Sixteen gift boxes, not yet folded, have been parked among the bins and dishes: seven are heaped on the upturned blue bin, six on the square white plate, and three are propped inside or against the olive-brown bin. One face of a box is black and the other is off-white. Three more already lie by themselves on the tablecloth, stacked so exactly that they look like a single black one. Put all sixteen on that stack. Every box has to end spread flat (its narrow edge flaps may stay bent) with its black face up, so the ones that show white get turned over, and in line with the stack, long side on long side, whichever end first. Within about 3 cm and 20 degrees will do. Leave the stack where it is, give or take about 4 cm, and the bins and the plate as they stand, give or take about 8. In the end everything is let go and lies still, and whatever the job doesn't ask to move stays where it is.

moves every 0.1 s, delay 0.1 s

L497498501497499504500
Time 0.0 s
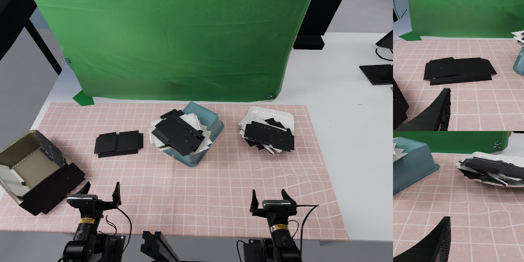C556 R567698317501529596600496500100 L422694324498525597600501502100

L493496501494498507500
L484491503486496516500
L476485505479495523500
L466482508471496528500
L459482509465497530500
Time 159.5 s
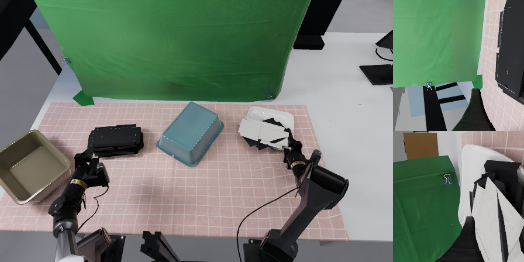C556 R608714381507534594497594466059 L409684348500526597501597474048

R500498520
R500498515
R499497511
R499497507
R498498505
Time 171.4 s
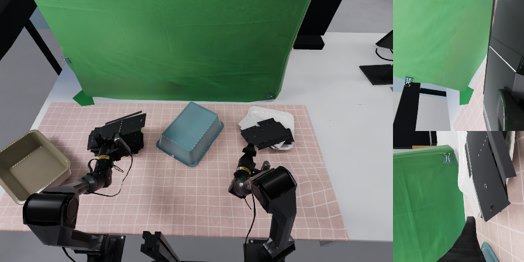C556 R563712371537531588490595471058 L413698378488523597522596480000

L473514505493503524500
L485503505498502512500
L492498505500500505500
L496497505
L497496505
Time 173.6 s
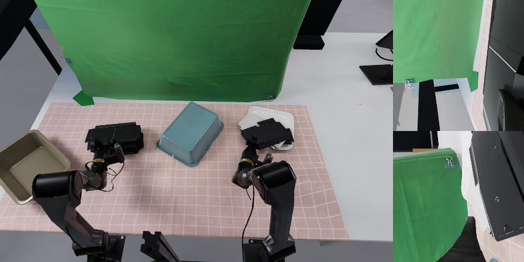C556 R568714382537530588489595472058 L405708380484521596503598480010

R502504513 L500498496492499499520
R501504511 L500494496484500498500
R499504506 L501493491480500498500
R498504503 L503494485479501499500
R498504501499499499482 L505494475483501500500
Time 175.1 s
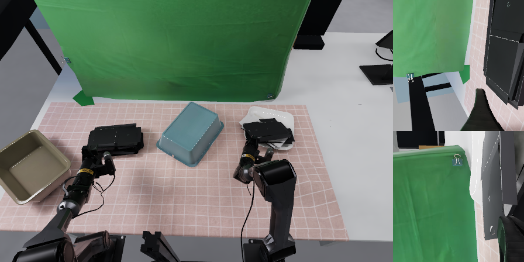C556 R569709385537525590493597476000 L406691356490530595505595470043

R495470483506500498500 L512479472505510500505
R497480488504500499500 L511487478501508501500
R499489492 L509493483498506501500
R500496495 L507498490498504501500
R500499495 L504499495
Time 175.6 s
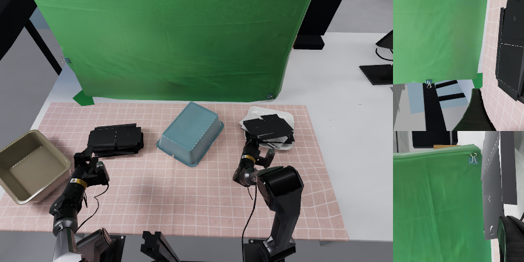C556 R567702382537520591494598481000 L408684349498526597503597474048

R499499495 L502498498
R499499496 L501498499
R500499497 L501498499
R500499498 L502498499
L501499499
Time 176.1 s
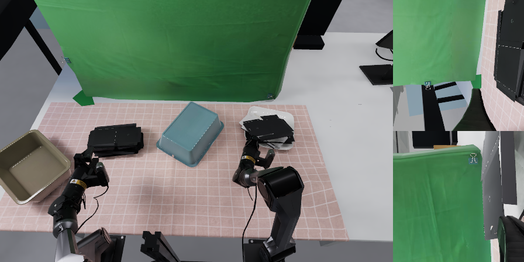C556 R567702380537520591494598481000 L409684348499526597503596474048

hold
hold
hold
R497498497500498500500
R493497493500496500500
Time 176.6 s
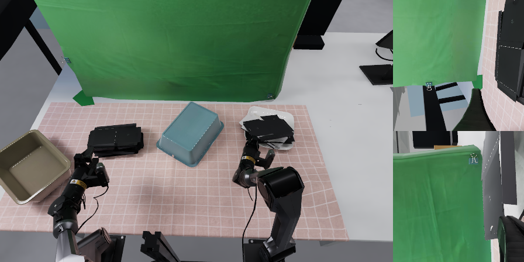C556 R567702380537520591494598481000 L409684348500526597502597474048

R486495486500491500500
R480492482500487501500
R473490476500483502500
R468489473500480503500
R464490468500478503500
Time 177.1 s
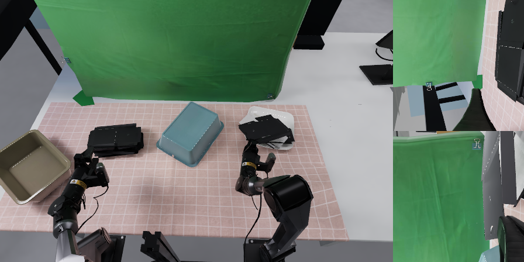C556 R561697373524519595497598481000 L409684348500526597502597474048

R462490466500476503500
R461490464500475504500 L507500499501502500500
R460490464500475504500 L514500498502504500500
R460490463501475504500 L530500495505510500500
R460490462502476503500 L545501493507515498500
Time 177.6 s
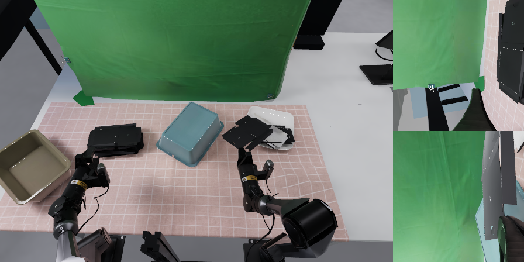C556 R545690357489516598498599484000 L413683348503524597499597476048

R461490462502476503500 L558501490508521497500
R462490462502476502500 L565500489508524495500
R462489461502475502500 L568499488507527494500
R462490461502475502500 L569499487506528493500
R461490460503475501500 L568500487504528493500
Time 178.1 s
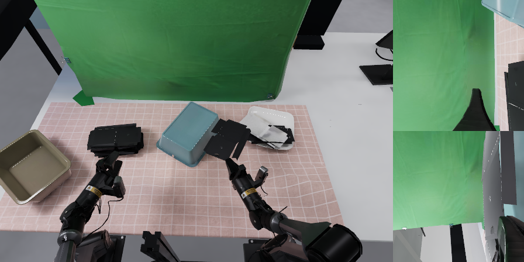C556 R530684341457509590499599490000 L440681343538511592497599489048

R462490460503475500500 L568502487501528493500
R464491462503476499500 L567503487500527493500
R466492463503477499500 L567502488499527494500
R470494467502480498500 L562500490500523495500
R473494471502482498500 L557498491501520495500
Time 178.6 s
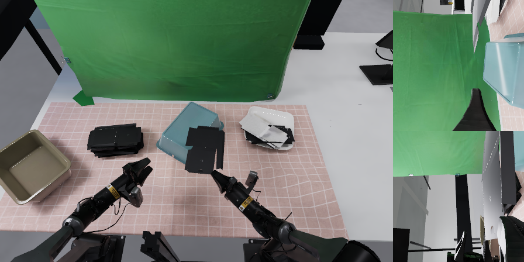C556 R515678326430502571500600497000 L468682336573507568500600490048

R480497478501487498500 L542498494501514496500
R484496484501490499500 L530499497501509497500
R489497492501494499500 L517500499500505498500
R493498497500497499500 L508499500
R496498500 L503500501
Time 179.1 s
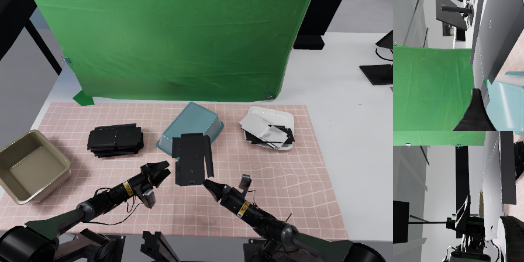C556 R510677319421502562502600499000 L480683334582504557501600491048

R497498501 L502501501
R497498501 L502501501
R497498502 L502501501
R498499501
hold
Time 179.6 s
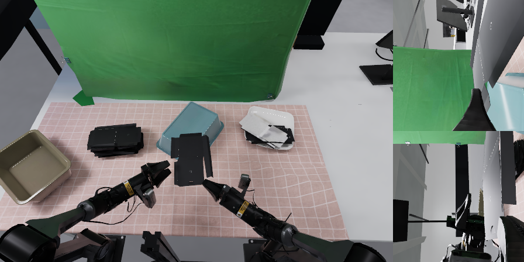C556 R509677319421502561502600499000 L481683334582504557502600490048

hold
hold
hold
hold
L503500503
L506499507500500499500
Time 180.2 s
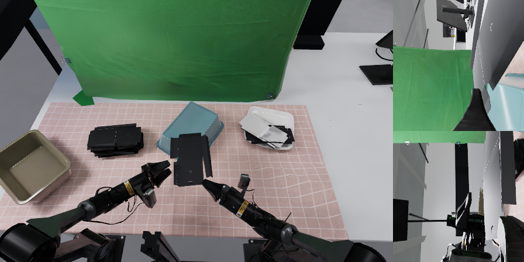C556 R509677319421503561502600499000 L481683334582504557502599490048

L512498514500499498500
L517497518501499497500
L520498519
L520498519
L516499514
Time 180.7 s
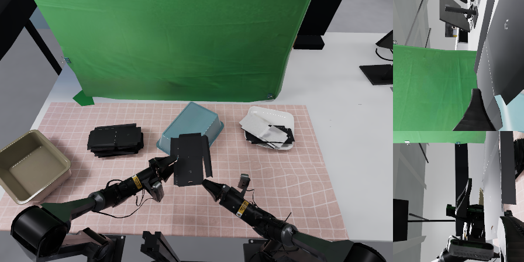C556 R509677319421503561502600499000 L489683341582502557506599489048

L513500510
L507501505500500501477
L503502502500500501477
L500502501500500502488
L499503500
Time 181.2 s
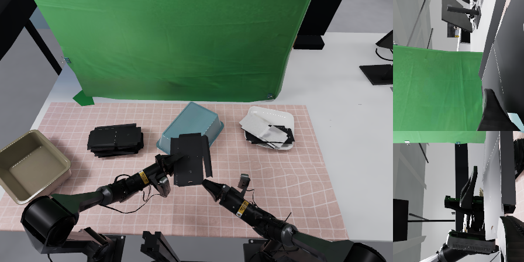C556 R509677319421503561502600499000 L492682343582501557507599490026

L499503500
L499503500
L499502500500500502475
L499502500500500501475
L500500500500500501490
hold
